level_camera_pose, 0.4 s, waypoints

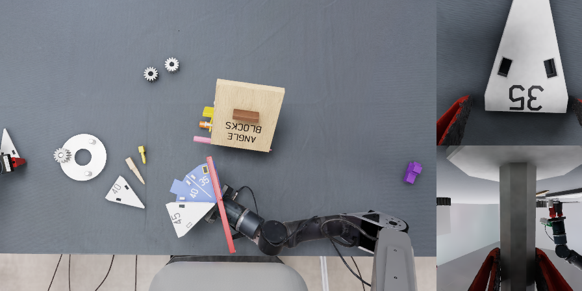R -68 915 -15, -81 33 48, -51 0 -86, 24. L -626 977 57, -4 98 17, 98 0 21, 84. Camera 995, -1 99 11, 100 1 0
R483729246419533548449500414024 L343744264496598517598500521084

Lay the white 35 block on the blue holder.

R483729246419533549448500414000 L343745264496598517598500520029
